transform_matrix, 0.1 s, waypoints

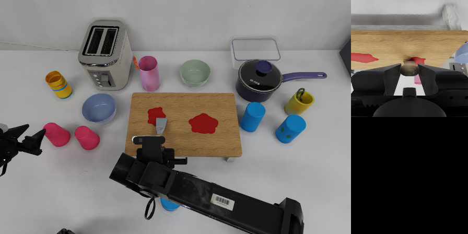R 270 50 160, 71 -1 -70, 1 100 0, 28. L 318 422 197, 84 -23 -49, 26 97 -1, 55. Camera 43 -12 789, 47 1 -88, 1 -100 -1
right matrix: -0.705 0.012 0.710 0.270 0.006 1.000 -0.011 0.050 -0.710 -0.004 -0.705 0.160; gripper: 0.028
left matrix: -0.478 0.257 0.840 0.318 0.123 0.966 -0.226 0.422 -0.870 -0.005 -0.494 0.197; gripper: 0.055

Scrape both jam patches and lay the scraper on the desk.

right matrix: -0.709 0.009 0.705 0.281 -0.002 1.000 -0.015 0.050 -0.705 -0.012 -0.709 0.160; gripper: 0.000
left matrix: -0.490 0.254 0.834 0.318 0.120 0.967 -0.224 0.422 -0.863 -0.010 -0.504 0.197; gripper: 0.056
